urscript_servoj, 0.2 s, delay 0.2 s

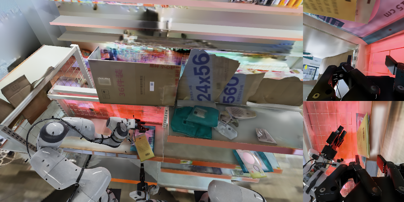R joints -16 -86 123 -130 -20 147 45, 220 114 31, 99 7 -8, -8 0 -100, 42. L joints -121 -62 112 -142 -8 185 78, 522 96 88, 27 -77 -58, 88 45 -18, 73. Camera -94 75 1138, 65 -1 -76, 2 -100 3
servoj([-0.2874, -1.5058, 2.1500, -2.2734, -0.3478, 2.5620, 0.7925]) # right
rq_move(132) # right
servoj([-2.1126, -1.0823, 1.9499, -2.4844, -0.1436, 3.2324, 1.3560]) # left
rq_move(44) # left

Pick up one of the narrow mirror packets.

servoj([-0.3158, -1.5129, 2.1485, -2.2647, -0.3532, 2.5751, 0.7896]) # right
rq_move(158) # right
